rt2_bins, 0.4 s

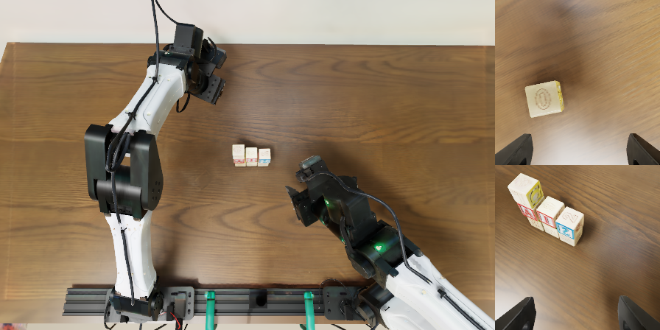R 254 -91 138, 66 38 -65, 50 -87 0, 54. L 538 129 87, 40 -21 -89, -46 -89 1, 60. Camera 68 33 790, 34 -1 -94, 0 -100 1

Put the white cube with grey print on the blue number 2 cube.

0 128 128 128 128 128 128 102 134 133 103 129 131 143 83
